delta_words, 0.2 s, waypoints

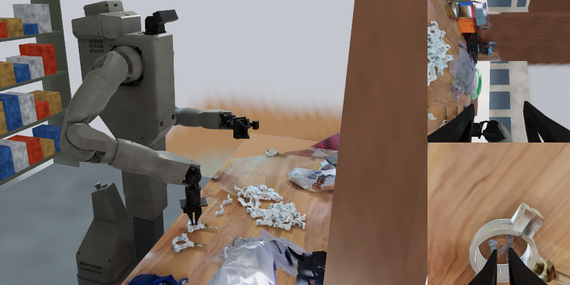R -78 863 1440, 1 100 0, 98 -1 17, 11. L 160 626 1849, 39 0 -92, -1 -100 0, 49. Camera 883, 0 34 94, 100 0 0

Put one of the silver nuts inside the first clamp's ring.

R right 1 up 24 away 1 tipaway 0 close 1 L right 0 tipaway 0 open 1
